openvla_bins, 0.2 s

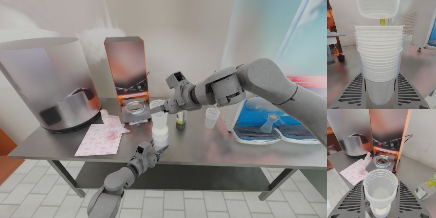R -18 -8 608, -50 14 85, 77 -38 51, 92. L -16 201 757, 48 -24 85, 87 29 -41, 81. Base. Camera 679, -1 -81 -59

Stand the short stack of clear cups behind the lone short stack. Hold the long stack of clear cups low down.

128 128 128 128 128 128 179 128 128 128 128 128 128 157 128 128 128
